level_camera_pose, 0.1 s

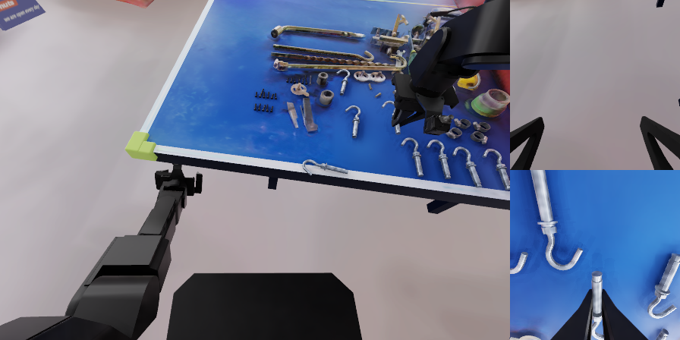R 308 374 336, -2 100 0, -99 -2 16, 9. L -257 696 386, -11 55 83, 98 18 1, 99. Base. Camera 407, 0 87 50, 100 0 0
R577593334498600500401498516009 L436674347489555583598518501099 B500500500

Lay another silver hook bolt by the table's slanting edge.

R577595334499600500401499515000
